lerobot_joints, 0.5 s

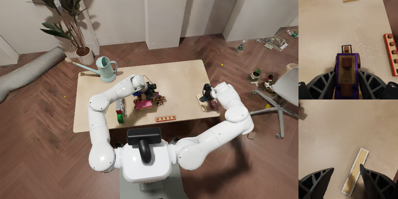R joints 39 -28 -80 -75 80 16 37, 457 -451 140, 33 24 -91, 60 -80 0, 46. L joints -1 -76 23 -63 -61 24 -42, 511 -80 139, 5 -51 -86, -100 -3 -4, 31. Camera -138 -21 1304, 46 -1 -89, -6 -100 -2
{"right_j1.pos": 39.4, "right_j2.pos": -28.4, "right_j3.pos": -79.6, "right_j4.pos": -75.1, "right_j5.pos": 80.5, "right_j6.pos": 15.6, "right_j7.pos": 37.0, "right_grip.pos": 56, "left_j1.pos": -0.8, "left_j2.pos": -76.3, "left_j3.pos": 22.9, "left_j4.pos": -62.7, "left_j5.pos": -61.1, "left_j6.pos": 23.9, "left_j7.pos": -41.6, "left_grip.pos": 38}

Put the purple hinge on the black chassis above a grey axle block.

{"right_j1.pos": 27.1, "right_j2.pos": -24.7, "right_j3.pos": -72.4, "right_j4.pos": -65.4, "right_j5.pos": 88.0, "right_j6.pos": 16.2, "right_j7.pos": 31.3, "right_grip.pos": 56, "left_j1.pos": 6.2, "left_j2.pos": -83.1, "left_j3.pos": 19.5, "left_j4.pos": -53.3, "left_j5.pos": -60.0, "left_j6.pos": 27.8, "left_j7.pos": -40.0, "left_grip.pos": 0}
